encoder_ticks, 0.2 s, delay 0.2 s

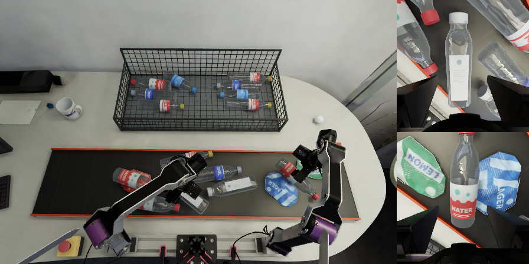R joints -26 96 77 -66 0 -67, 283 -427 143, 5 -1 -100, -68 73 -4, 80. L joints -50 97 79 -69 -1 77, 205 53 150, 5 -3 -100, 81 -59 6, 75. Camera 2 2 1048, 45 0 -90, 1 -100 1
1755,3142,2919,1292,2043,1280,80,1479,3153,2945,1265,2037,2926,75

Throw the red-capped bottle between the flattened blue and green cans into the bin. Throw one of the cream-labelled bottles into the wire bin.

1742,3160,2913,1294,2043,1279,80,1467,3178,2938,1273,2054,2925,76
